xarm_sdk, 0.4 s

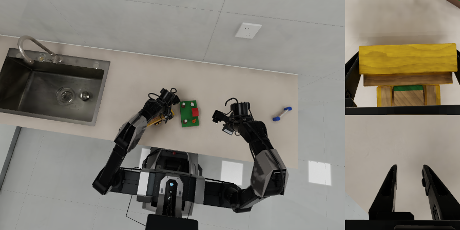R 387 -242 154, 25 7 -97, 91 -35 21, 31. L 437 81 36, 18 -23 -96, -77 -63 1, 95. Camera 239 20 950, 18 3 -98, 13 -99 -1
right.set_servo_cartesian([387.3, -242.1, 153.6, 167.7, -8.7, 70.8])
right.set_gripper_position(254)
left.set_servo_cartesian([436.7, 80.5, 36.4, 179.4, -17.0, -50.4])
left.set_gripper_position(779)

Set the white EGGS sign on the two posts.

right.set_servo_cartesian([387.4, -242.1, 153.7, 167.6, -8.8, 70.8])
right.set_gripper_position(260)
left.set_servo_cartesian([439.6, 78.3, 38.5, 179.7, -17.8, -50.8])
left.set_gripper_position(441)
